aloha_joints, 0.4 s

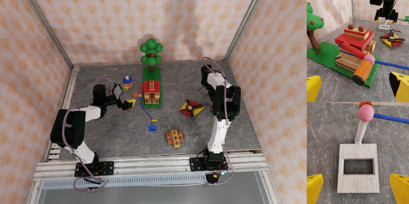R joints -5 119 90 -53 38 80, 408 -437 65, 4 -62 -78, -100 -6 0, 92. L joints -6 96 42 31 52 19, 376 112 139, 43 -87 -24, -89 -45 0, 92. Camera -175 4 956, 52 -3 -85, -5 -100 0
[-0.108, 1.684, 0.730, 0.548, 0.901, 0.325, 0.99, -0.082, 2.083, 1.566, -0.933, 0.662, 1.395, 0.99]

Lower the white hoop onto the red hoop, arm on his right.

[-0.108, 1.684, 0.730, 0.548, 0.901, 0.325, 1.00, -0.094, 2.096, 1.532, -0.880, 0.682, 1.382, 0.99]
